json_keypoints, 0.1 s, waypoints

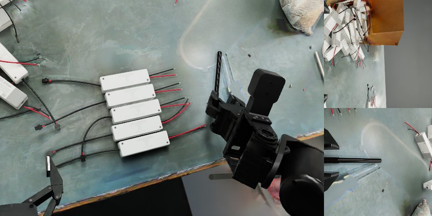R 293 -204 37, 61 -27 -74, -41 -91 -1, 35. L 259 228 207, 96 -14 -25, -15 -99 -2, 107. Camera 188 170 719, 16 -32 -93, -26 -92 28
{"right": {"points": [219.5, -172.1, 126.6, 304.1, -179.0, 37.4, 281.7, -229.4, 37.1]}, "left": {"points": [144.6, 245.1, 237.5, 249.8, 165.3, 205.6, 269.1, 291.2, 208.5]}}

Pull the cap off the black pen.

{"right": {"points": [219.6, -172.1, 122.6, 303.8, -179.9, 33.2, 282.2, -229.0, 33.3]}}
